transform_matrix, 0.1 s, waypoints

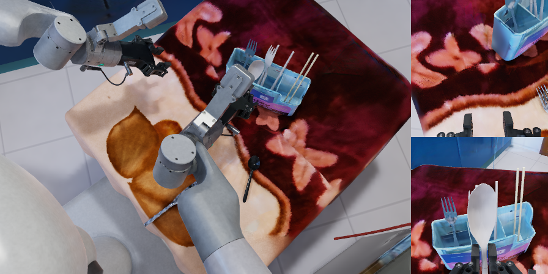R 499 44 208, 86 25 -44, 27 -96 -3, 9. L 409 224 170, 66 -13 -74, -20 -98 0, 33. Camera 218 -186 1020, 18 23 -96, 79 -61 0
right matrix: 0.434 0.266 0.861 0.499 0.093 -0.964 0.250 0.044 0.896 -0.029 -0.443 0.208; gripper: 0.009
left matrix: 0.726 -0.203 0.657 0.409 -0.153 -0.979 -0.133 0.224 0.670 -0.004 -0.742 0.170; gripper: 0.033

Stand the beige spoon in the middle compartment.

right matrix: 0.171 0.260 0.950 0.530 0.002 -0.965 0.264 0.044 0.985 -0.044 -0.165 0.239; gripper: 0.000
left matrix: 0.720 -0.196 0.666 0.409 -0.147 -0.981 -0.130 0.224 0.679 -0.004 -0.734 0.171
